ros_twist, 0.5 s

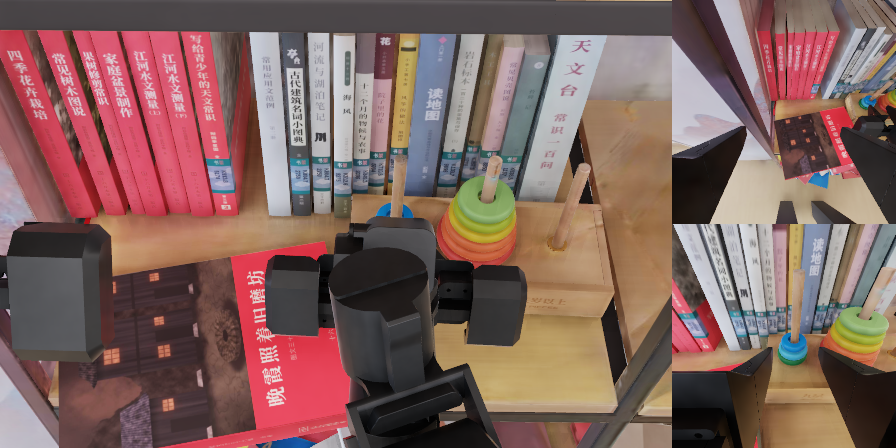R 484 -68 92, 94 -5 -35, -5 -100 0, 43. L 359 176 269, 75 0 -66, -1 -100 -2, 86. Camera 105 -26 650, 58 1 -81, 1 -100 0

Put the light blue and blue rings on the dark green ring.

right_twist: {linear: {x: -0.030, y: -0.009, z: 0.030}, angular: {x: 0.00, y: 0.00, z: 0.01}}
right_gripper: {position: 0.044}
left_twist: {linear: {x: 0.000, y: 0.000, z: 0.000}, angular: {x: 0.00, y: 0.00, z: 0.00}}
left_gripper: {position: 0.086}
